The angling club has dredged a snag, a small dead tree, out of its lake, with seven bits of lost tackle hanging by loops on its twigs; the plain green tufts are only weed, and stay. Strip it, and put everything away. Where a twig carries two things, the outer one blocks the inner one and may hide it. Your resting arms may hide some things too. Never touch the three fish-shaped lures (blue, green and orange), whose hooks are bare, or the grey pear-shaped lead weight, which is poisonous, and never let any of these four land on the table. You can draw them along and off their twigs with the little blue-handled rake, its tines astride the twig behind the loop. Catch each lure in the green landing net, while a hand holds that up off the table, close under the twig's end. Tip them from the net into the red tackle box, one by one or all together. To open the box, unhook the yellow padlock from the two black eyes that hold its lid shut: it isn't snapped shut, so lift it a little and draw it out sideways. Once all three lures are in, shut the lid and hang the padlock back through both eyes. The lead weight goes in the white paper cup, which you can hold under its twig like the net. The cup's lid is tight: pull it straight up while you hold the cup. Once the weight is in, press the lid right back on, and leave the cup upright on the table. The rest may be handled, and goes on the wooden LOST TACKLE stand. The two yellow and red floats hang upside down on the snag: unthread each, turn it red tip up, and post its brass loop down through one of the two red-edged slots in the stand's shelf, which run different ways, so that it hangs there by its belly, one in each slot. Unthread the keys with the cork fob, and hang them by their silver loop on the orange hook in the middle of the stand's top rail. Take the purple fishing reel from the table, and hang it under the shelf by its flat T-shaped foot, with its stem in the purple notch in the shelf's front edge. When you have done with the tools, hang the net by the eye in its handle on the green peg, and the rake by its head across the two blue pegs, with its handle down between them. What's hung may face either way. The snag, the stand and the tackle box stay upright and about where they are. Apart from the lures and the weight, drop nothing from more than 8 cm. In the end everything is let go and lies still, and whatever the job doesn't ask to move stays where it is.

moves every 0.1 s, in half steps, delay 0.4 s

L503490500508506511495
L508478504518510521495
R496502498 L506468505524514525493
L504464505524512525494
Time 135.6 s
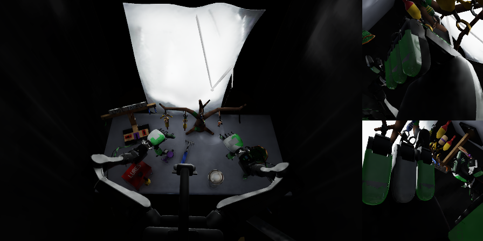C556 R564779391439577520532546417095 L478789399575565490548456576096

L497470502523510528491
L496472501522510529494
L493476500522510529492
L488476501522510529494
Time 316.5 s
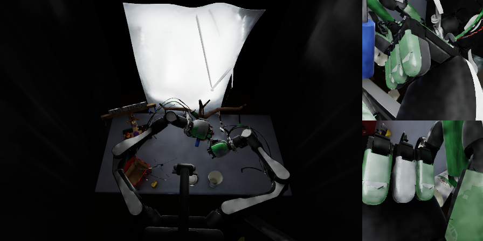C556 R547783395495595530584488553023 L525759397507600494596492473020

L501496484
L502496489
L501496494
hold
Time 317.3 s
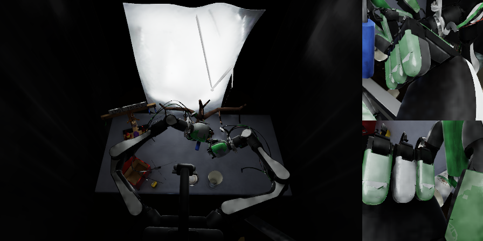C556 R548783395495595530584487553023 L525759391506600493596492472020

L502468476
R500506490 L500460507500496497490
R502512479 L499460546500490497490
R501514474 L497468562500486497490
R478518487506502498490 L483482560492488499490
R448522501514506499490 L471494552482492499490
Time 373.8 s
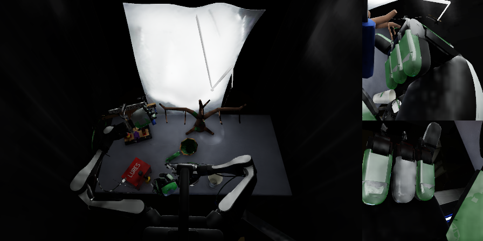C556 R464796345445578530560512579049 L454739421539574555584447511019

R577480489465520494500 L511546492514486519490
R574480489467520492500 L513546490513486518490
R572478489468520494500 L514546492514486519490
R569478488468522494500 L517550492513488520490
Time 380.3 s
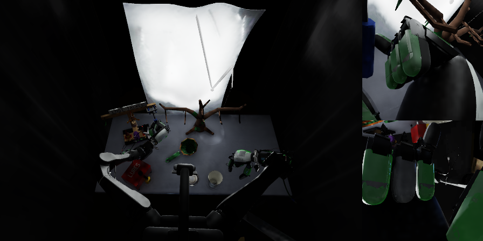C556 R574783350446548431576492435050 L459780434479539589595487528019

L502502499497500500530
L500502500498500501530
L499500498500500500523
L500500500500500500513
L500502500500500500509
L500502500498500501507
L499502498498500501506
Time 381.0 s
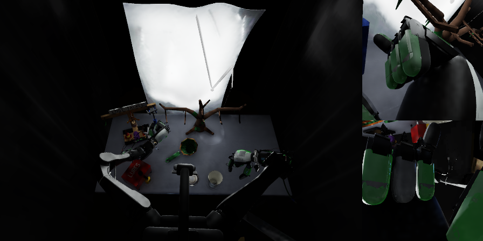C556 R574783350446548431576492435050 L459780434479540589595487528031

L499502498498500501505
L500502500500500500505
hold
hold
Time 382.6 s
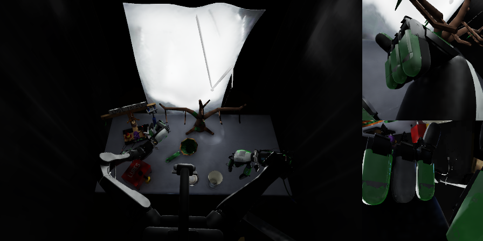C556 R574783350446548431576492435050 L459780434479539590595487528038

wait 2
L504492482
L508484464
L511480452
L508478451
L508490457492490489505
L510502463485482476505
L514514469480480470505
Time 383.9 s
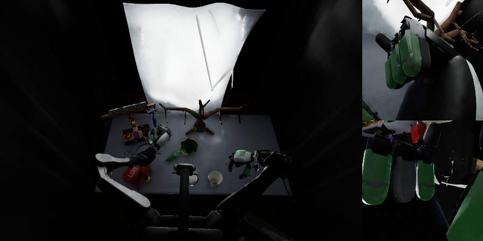C556 R574783350446548431576492435050 L461778422475546585591482536038

L523520478483478470505
L525520476481478472506
L526520475480480470506
L525518476481480472506
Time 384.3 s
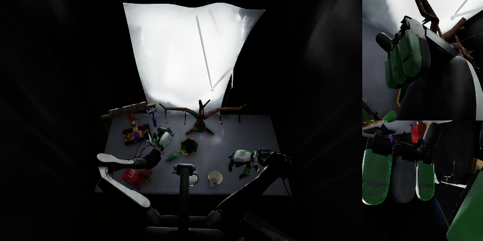C556 R574783350446548431576492435050 L463782418473561575580471552039

L522516479482478473505
L522514479484476472506
L522514479484478472505
L522514479481478472506
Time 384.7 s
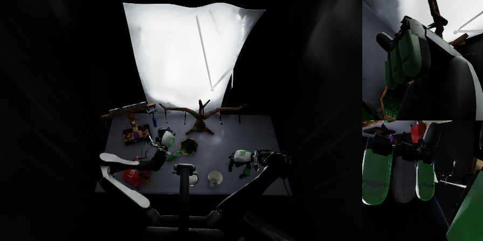C556 R574783350446548431576492435050 L466786414475574562565465568041

L520512480481478472505
L520510483484476472506
L520510483485476474506
L520510483484478472506
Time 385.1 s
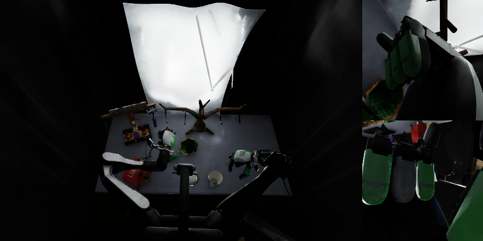C556 R574783350446548431576492435050 L469789410480585549546464581042

L518510484484478472505
L512508486485476474506
L512508486485476474505
L514510485484478472506
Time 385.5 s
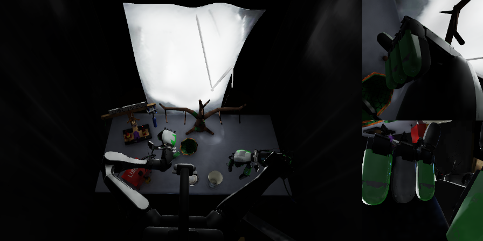C556 R574783350446548431576492435050 L471792407490593536526468591044

L512510486482478473505
L510510487484478475505
L510510487485476474505
L511512484485476474505
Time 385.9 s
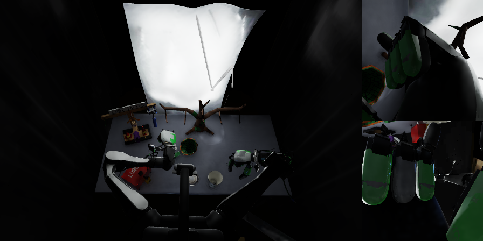C556 R574783350446548431576492435050 L474794403503597524506476597045

L511512484484476475505
L512514483484478475500
L512514483482478473500
L513516480482478473500
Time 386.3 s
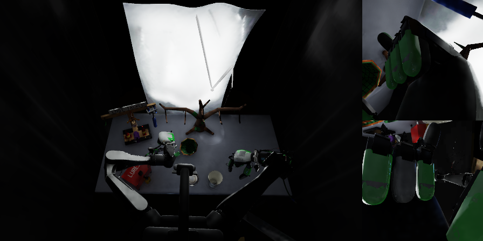C556 R574783350446548431576492435050 L476797400519597514487488598045

L511514484485478476500
L506508491490486487500
L504506495493490490500
L506508495494492492500
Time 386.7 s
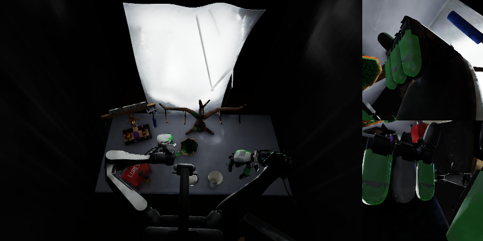C556 R574783350446548431576492435050 L479801396535594507471504596046

L505510494494492492500
L505510494494492492500
L507510492494492492500
L508512491494494492500
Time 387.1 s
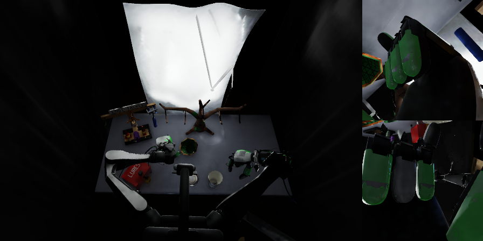C556 R574783350446548431576492435050 L481803393543590504463514592046

L506508495496496495500
L503504498
hold
hold
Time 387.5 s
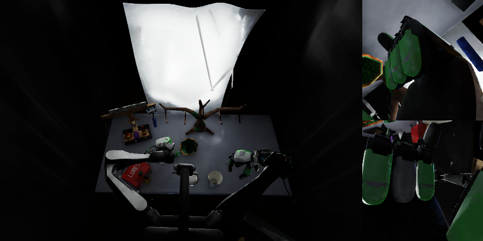C556 R574783350446548431576492435050 L482805392548588503459519589046

hold
L510516500
L520528500
L519528498
L519524498
L516520501
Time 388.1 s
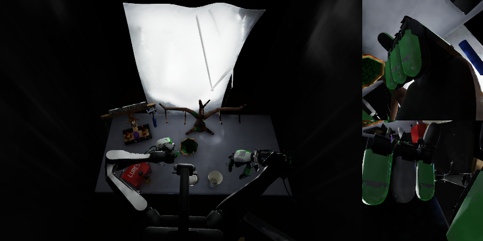C556 R574783350446548431576492435050 L483806392550587503458521588046

L513518500
L512514499
L510512500
L508512501
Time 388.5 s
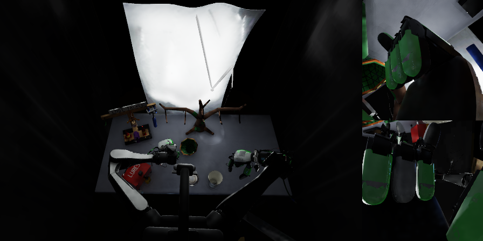C556 R574783350446548431576492435050 L486811392550587503457522588046

L508514501
L510514500
L507510500
L504504499
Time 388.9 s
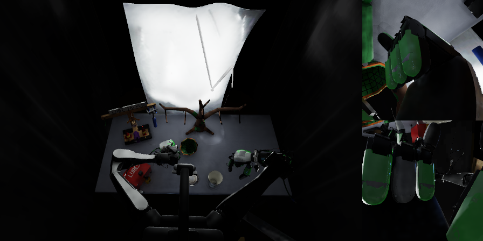C556 R574783350446548431576492435050 L488813392549587503458522588046

hold
hold
hold
L500500503500500500460
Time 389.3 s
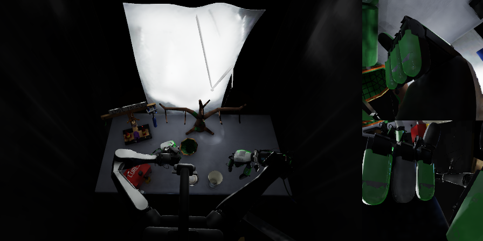C556 R574783350446548431576492435050 L489815391549587502458522588046

L500500500500500500460
L500500500500500500464
L502500499500500500480
L500498500500500500480
L500500500500500500480
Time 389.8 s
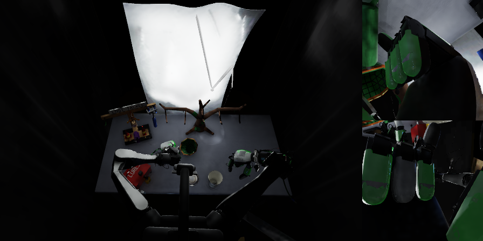C556 R574783350446548431576492435050 L489815392549587503458522588032

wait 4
L502474499
L502448499
L492422509507510510490
L478410517513518520490
L458414521516520525490
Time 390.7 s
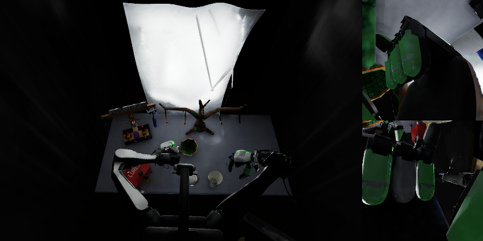C556 R574783350446548431576492435050 L489815391549587502458522588025

L448420521518518524490
L433428521520514527490
L422430519522510529490
L421442515518506527490
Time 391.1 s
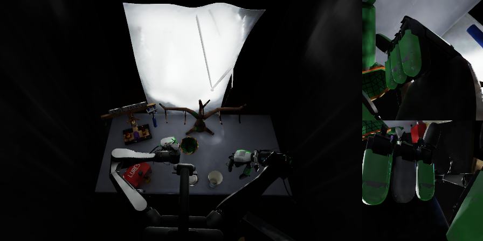C556 R574783350446548431576492435050 L487803392540592501465515592025

L424452512517504522490
L430460510516502521490
L429464509516502521490
L424468505514500522490
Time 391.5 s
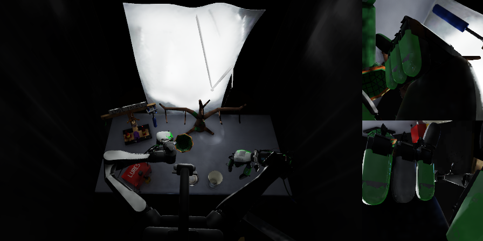C556 R574783350446548431576492435050 L475790395522597508475497597025

L420468503515500524490
L447478502511498514490
L446478501511498514490
L436476498512500519490
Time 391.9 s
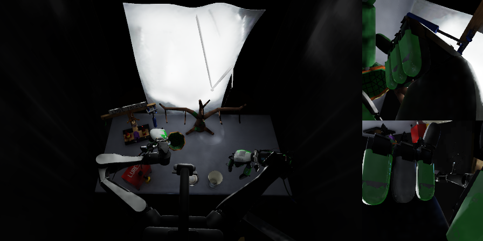C556 R574783350446548431576492435050 L463783397508598518479484597025

L422470496514500522490
L440478497509498516490
L442476496510498517490
L435472494513500520490
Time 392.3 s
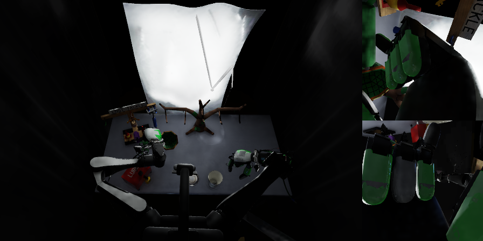C556 R574783350446548431576492435050 L452779398497597525482475595025

L426468491514502525490
L416464488513500528490
L416462488513502528490
L426464488512502526490
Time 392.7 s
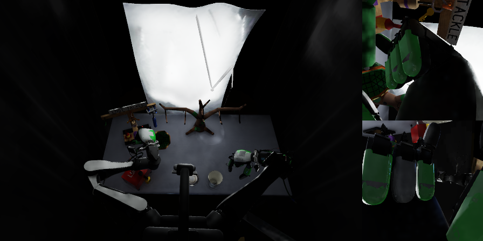C556 R574783350446548431576492435050 L441775397485594531486467593025

L425458487510506530490
L424452485509510536490
L424448485508512541490
L429448486507514542490
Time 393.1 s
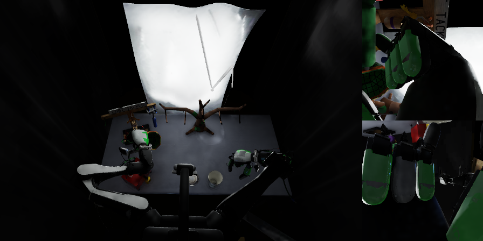C556 R574783350446548431576492435050 L428769395472587539495458590025

L443452490503516540490
L451456492499518538490
L459462496496520538490
L463466498494520539490
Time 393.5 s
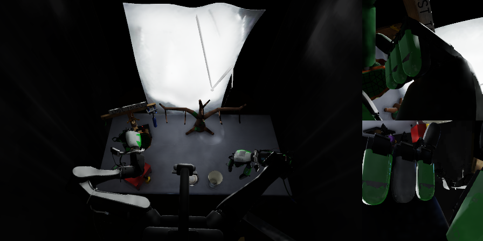C556 R574783350446548431576492435050 L416762393458578547512453588025

L470472503490520537490
L472476506489520538490
L473482508488520537490
L474486509486520535490
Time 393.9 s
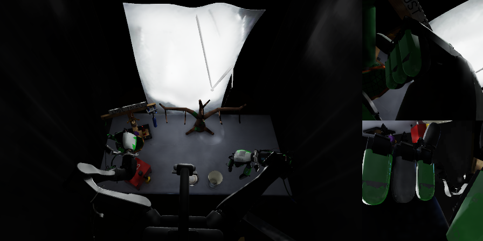C556 R574783350446548431576492435050 L410757392449568552534461585025

L475492514486520535490
L475496516486520535490
L471504522486520535490
L469508526488520534490
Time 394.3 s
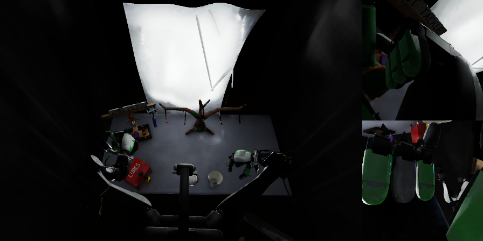C556 R574783350446548431576492435050 L406756392443562554553478582025

L464516532494520532490
L466520531499518528490
L469524526501516522490
L484516515500508510490
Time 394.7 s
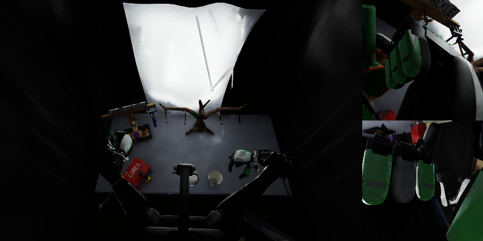C556 R574783350446548431576492435050 L401757395437555556566500575025

L485510514505506506490
L486506515510506507490
L485506516512504506490
L487510512508502504490
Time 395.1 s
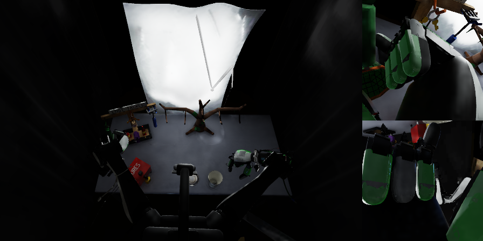C556 R574783350446548431576492435050 L396761400435546561573513567025

L488508511508502504490
L488504511511504504490
L488504511510504503490
L490504510508502504490
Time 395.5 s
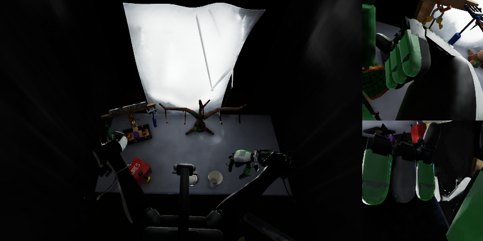C556 R574783350446548431576492435050 L393763402436540565575514565025

L493500508
L498498504
L500494503
L500492503
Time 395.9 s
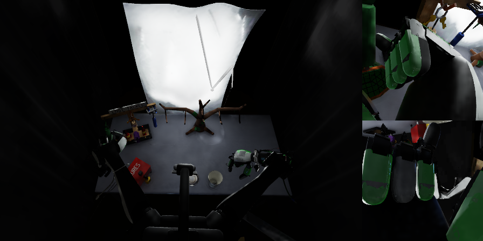C556 R574783350446548431576492435050 L391765404436535569576513564025

L500492503
L500492503
L500494503
L498494501
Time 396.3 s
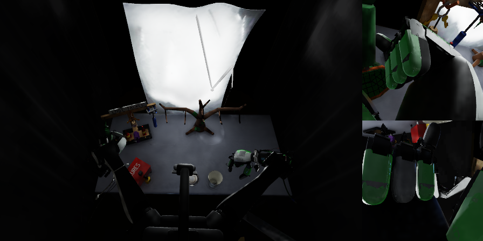C556 R574783350446548431576492435050 L391766404436534569576513564025

L498496501
hold
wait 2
L498502507
L494504512
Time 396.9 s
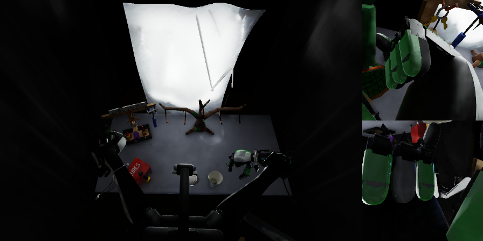C556 R574783350446548431576492435050 L391765404436533569576512564025

L494506512
L494508512
L495508514497500500490
L495508514
L497504510
L498504504
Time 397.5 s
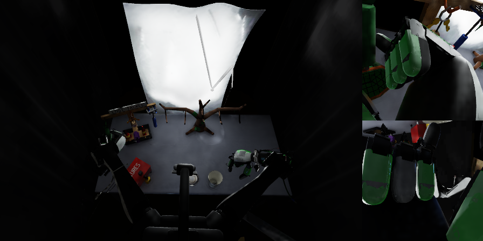C556 R574783350446548431576492435050 L390765406436533569576512564024

hold
hold
hold
hold
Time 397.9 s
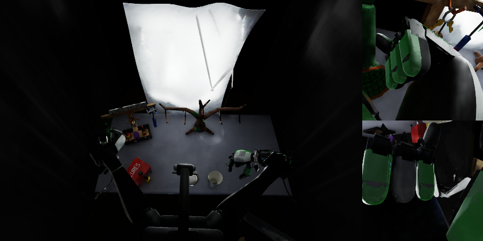C556 R574783350446548431576492435050 L389766408436533569575513564024

L501508504
L500512507497500500490
L497514512500500503490
L495516516502502503490
L493512520507502502490
L493512520510500503490
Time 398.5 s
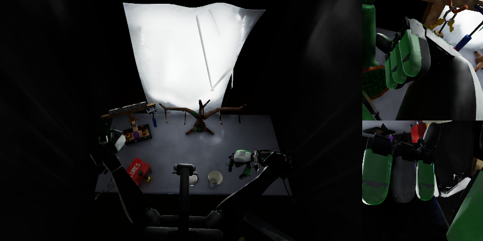C556 R574783350446548431576492435050 L389767409436534569576513564024

L495508514507500502490
L496508511507500502490
L494504512508500504490
L494504515508500504490
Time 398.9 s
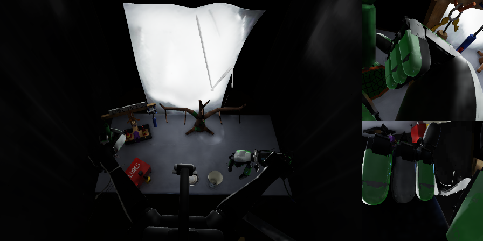C556 R574783350446548431576492435050 L388769412436530570576513564024

L496504508
L496506508507500502490
L496508511511502504490
L496508508510502503490
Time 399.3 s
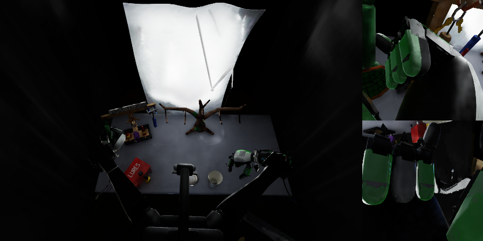C556 R574783350446548431576492435050 L387770415435525572576512564024

L498508504
L500506500
hold
hold
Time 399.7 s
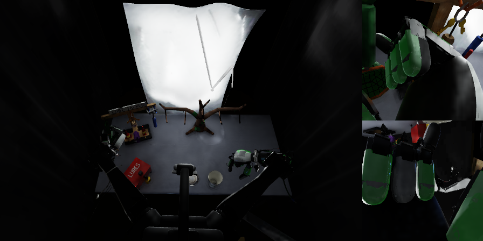C556 R574783350446548431576492435050 L386770417435519574576511564024

hold
L502500499500500500528
L502500499500500500528
L502500499500500500522
L500502500500500500513
L500504500500498500509
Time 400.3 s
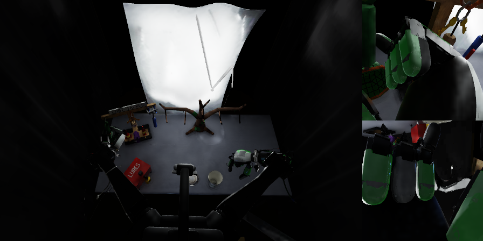C556 R574783350446548431576492435050 L386771417435518574576510564025

L500504500500498500507
L499504498499500498506
L499504498497500500505
L499504498497500500505
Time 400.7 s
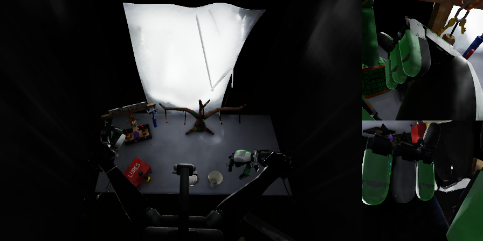C556 R574783350446548431576492435050 L386770417436517574576510564039

L499504498498500501505
L499504498498500501505
L500504497
hold
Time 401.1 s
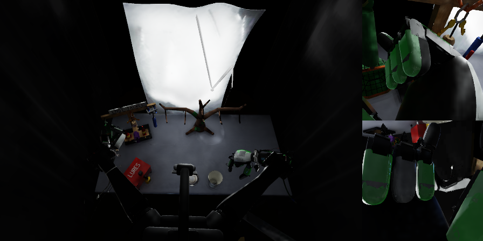C556 R574783350446548431576492435050 L386770417435517574576509564041

hold
L499504498
L499504498
L514498485
L528494467
L539494456
L539492456
L543496450493506498507
L548500444489512498507
L553502440486516501506
